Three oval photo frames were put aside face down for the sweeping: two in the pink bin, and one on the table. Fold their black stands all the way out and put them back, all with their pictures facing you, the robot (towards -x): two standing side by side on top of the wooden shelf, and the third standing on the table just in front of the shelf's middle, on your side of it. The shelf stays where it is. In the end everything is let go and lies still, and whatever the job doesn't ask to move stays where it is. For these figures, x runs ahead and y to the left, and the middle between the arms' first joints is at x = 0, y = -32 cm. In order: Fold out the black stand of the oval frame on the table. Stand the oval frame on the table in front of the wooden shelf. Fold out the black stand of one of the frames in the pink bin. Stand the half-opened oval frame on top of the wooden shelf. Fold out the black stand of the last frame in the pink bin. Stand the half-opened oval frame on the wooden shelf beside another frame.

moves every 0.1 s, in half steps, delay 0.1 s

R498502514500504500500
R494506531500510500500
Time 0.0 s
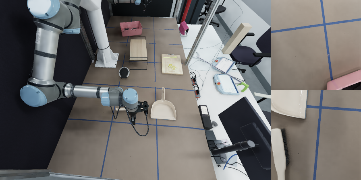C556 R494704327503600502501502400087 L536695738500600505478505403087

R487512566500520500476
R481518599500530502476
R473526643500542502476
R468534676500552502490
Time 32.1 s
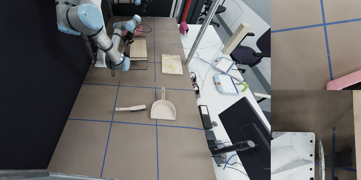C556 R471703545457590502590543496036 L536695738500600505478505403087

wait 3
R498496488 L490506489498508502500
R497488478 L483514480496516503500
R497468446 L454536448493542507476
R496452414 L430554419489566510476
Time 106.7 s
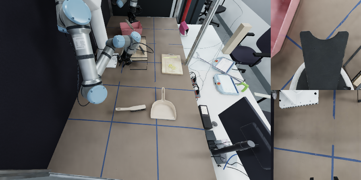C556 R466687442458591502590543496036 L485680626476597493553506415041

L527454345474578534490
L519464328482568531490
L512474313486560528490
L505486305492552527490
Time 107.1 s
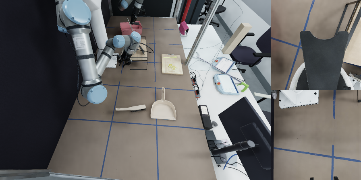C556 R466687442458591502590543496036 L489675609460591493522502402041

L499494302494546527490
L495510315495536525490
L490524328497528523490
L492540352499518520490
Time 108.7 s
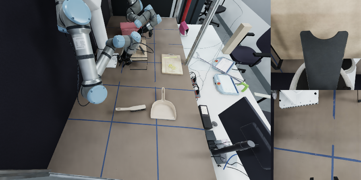C556 R466687442458591502590543496036 L498692566421562504495501400041

L554516495499498520490
L550514495500500514490
L546512496499500508490
L536510495
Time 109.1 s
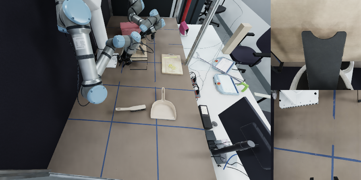C556 R466687442458591502590543496036 L505694565415553504496500400041

L528506496
L520504495
L514502496
L508500497
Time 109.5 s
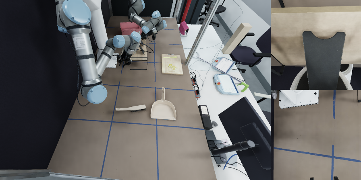C556 R466687442458591502590543496036 L508695565415552504496500400041

L506498497
L504498497
L502498498
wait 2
L502498498500500498523
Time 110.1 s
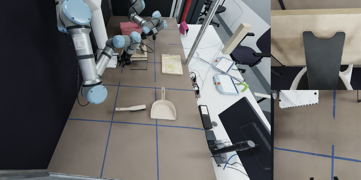C556 R466687442458591502590543496036 L509695565415552504496500400041

L502498498500500498523
L502498498500500498523
L500498498500500500523
L500500500500500500517
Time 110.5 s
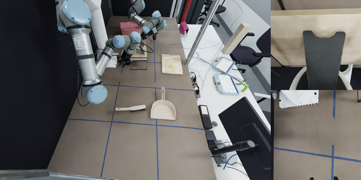C556 R466687442458591502590543496036 L509695565415552504496500400054

hold
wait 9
L506496499
L510494499
L530480498
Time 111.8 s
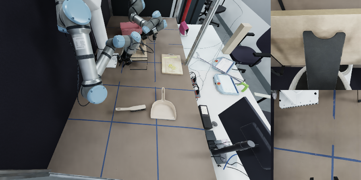C556 R466687442458591502590543496036 L509695565415552504496500400064

L550468497
L564458499
L575452502
L573448528
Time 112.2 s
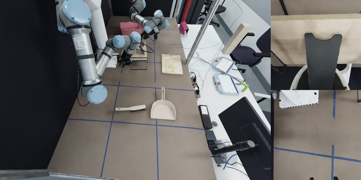C556 R466687442458591502590543496036 L514692565415552504496500400064

L568446553
L560442597
L553440632
L548440655
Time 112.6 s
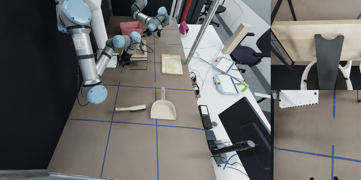C556 R466687442458591502590543496036 L522686571415552504496500400064

L542442670
L538442674
L536442675
L530452647
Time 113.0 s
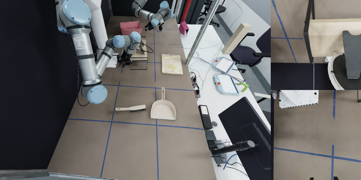C556 R466687442458591502590543496036 L528679590415552504496500400064

L525460620
L515474581
L509484549
L504492528
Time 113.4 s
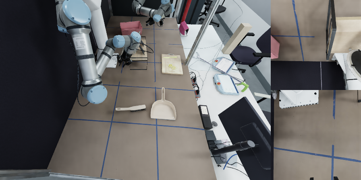C556 R466687442458591502590543496036 L531674605415552504496500400064

L502496514
L501498508
L501500504
hold
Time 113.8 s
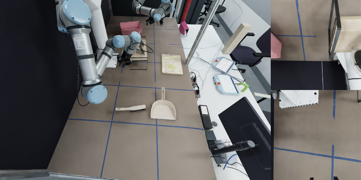C556 R466687442458591502590543496036 L531673607415552504496500400064

hold
hold
hold
hold
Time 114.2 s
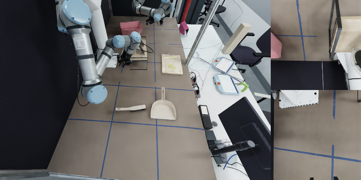C556 R466687442458591502590543496036 L531673608415552504496500400064

hold
hold
hold
hold
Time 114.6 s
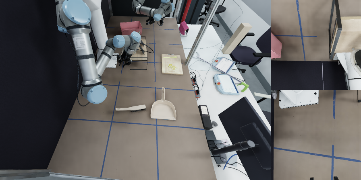C556 R466687442458591502590543496036 L531673608415552503496500400064

hold
hold
hold
hold
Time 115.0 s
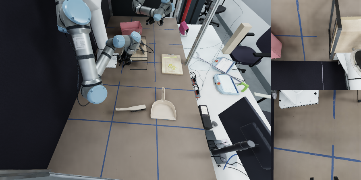C556 R466687442458591502590543496036 L531673608415552503496500400064

done
